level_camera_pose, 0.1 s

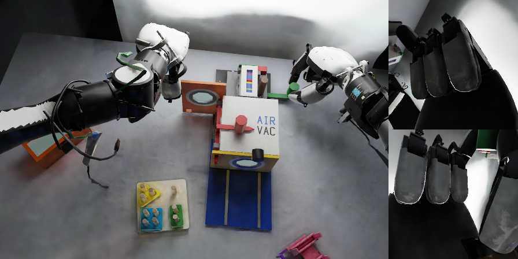R 234 680 411, -87 49 6, -7 -1 -100, 21, tips 46 95 67, 50 47 71, 28 75 5, 41 72 -10, 52 72 -28. L -46 609 385, 49 87 -4, 9 0 100, 34, tips 35 -101 74, 37 -40 76, 22 -73 10, 36 -72 -4, 50 -71 -18. Camera 731, 0 91 41, 100 0 0
R558670353413549506493499400021t500500500i500500500m500500500r500500500l500500500 L489652346549587496509500600034t500500500i500500500m500500500r500500500l500500500

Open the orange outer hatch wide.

R559670355413549507492500400000 L488651346549587496508500600040i500499500
